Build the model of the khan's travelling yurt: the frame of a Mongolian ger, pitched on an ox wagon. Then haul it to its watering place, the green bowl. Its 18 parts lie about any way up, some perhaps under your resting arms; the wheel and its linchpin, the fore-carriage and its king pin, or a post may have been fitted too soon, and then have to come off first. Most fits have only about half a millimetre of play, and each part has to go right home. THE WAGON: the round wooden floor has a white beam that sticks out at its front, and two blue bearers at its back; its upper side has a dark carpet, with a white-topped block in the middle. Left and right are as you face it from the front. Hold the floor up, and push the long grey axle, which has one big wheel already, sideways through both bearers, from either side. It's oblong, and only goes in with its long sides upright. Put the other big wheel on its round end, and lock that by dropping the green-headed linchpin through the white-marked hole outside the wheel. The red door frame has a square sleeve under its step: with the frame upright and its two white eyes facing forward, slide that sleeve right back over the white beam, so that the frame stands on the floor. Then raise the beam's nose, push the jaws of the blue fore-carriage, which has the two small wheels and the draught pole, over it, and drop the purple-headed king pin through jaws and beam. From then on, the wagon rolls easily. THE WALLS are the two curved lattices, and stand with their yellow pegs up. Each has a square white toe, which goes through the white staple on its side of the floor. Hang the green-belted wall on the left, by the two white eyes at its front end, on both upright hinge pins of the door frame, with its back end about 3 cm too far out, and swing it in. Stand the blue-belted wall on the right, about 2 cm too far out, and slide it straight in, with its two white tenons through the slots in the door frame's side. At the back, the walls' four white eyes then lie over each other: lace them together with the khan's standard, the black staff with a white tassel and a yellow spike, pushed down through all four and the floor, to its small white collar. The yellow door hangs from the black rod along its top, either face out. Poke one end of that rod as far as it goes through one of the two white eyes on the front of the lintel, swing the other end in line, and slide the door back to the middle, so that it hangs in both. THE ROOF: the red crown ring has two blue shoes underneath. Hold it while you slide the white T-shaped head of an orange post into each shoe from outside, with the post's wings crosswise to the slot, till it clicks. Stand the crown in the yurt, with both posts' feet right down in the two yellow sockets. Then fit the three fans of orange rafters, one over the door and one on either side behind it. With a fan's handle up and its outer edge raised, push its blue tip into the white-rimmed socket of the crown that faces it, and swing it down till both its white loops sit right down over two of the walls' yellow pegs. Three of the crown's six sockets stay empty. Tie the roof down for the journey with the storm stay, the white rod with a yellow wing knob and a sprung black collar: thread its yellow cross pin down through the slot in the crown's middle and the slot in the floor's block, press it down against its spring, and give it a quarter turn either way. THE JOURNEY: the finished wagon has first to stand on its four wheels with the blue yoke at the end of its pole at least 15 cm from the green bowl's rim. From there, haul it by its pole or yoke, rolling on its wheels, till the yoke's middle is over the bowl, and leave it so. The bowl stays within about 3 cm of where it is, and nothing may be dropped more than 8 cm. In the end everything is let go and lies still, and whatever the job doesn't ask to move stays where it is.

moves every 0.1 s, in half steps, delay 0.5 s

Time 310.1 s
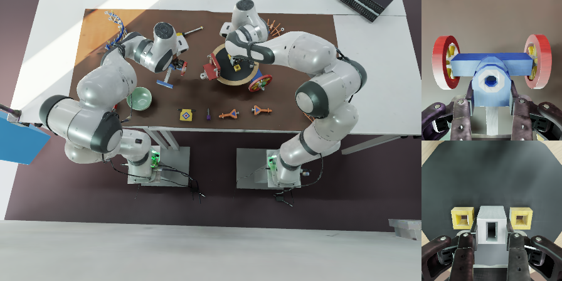C577 R531757425500600500461500592034e589652326 L448753412491597521591517462041e405647297

L533538465482554498490
L535544465480554498490
L535546469480552498490
L533544475482548498490
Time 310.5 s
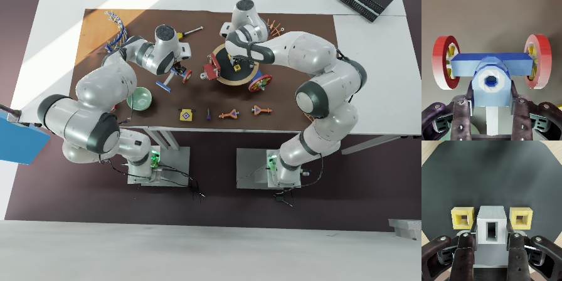C577 R531757425500600500461500592034e589652326 L452756406495599516578514439041e404647297

L528538481486540498490
L528530489488530498490
L528522497490522496490
L528516503492518496490
